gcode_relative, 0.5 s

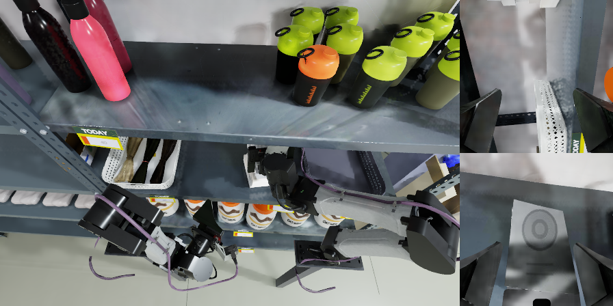R 270 -92 169, 96 17 -23, 18 -98 0, 86. L 99 82 73, 89 -45 -8, -6 4 -100, 87. Camera -177 1 820, 56 3 -83, 6 -100 0

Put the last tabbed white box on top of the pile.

T1 G91 G1 X-13.9 Y-6.1 Z13.5 A1.7 B-8.2 C-0.2 S86.8
T2 G91 G1 X0.0 Y0.0 Z0.0 A0.0 B0.0 C0.0 S87.0
